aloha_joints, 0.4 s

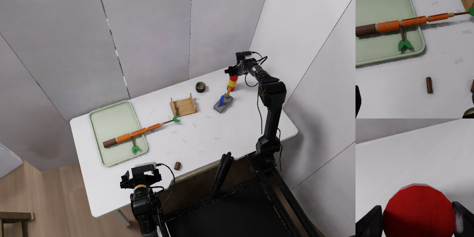R joints -12 111 -82 -2 30 2, 492 -416 161, 54 -13 -83, -22 -97 1, 59. L joints -4 -2 -27 -6 70 6, 90 280 247, 78 -16 -60, -19 -98 1, 100. Camera -333 279 1292, 49 -20 -85, -38 -92 -1
[-0.065, -0.029, -0.480, -0.112, 1.229, 0.111, 1.00, -0.209, 1.944, -1.436, -0.026, 0.531, 0.035, 0.59]

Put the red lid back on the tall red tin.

[-0.065, -0.029, -0.480, -0.112, 1.229, 0.111, 1.00, -0.211, 2.120, -1.798, -0.009, 0.952, 0.014, 0.48]
